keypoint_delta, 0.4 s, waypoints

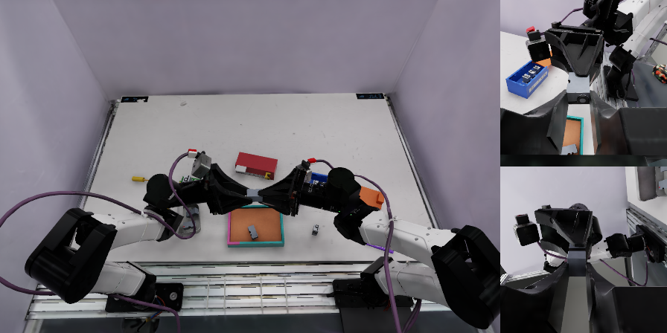R 19 658 363, -95 9 31, 0 96 -27, 20. L -22 653 361, 98 -17 6, 2 -25 -97, 27. Camera 881, -2 83 56, 100 2 0

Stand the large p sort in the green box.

R499501500501519496501481507 L501501501499509526500495473
